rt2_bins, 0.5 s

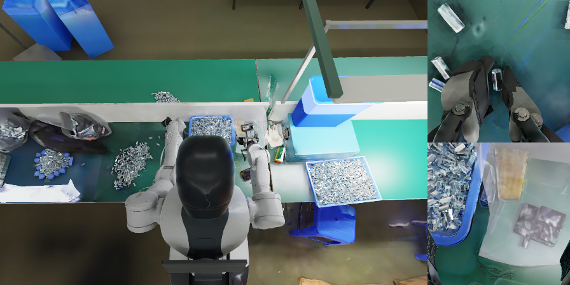R 457 -230 189, 80 15 -59, 17 -99 -2, 121. L 545 212 12, 24 11 -96, 65 -76 8, 7. Camera -45 -31 1319, 37 0 -93, -1 -100 0

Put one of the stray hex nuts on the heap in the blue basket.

0 128 128 128 128 128 128 0 126 117 163 131 118 110 255
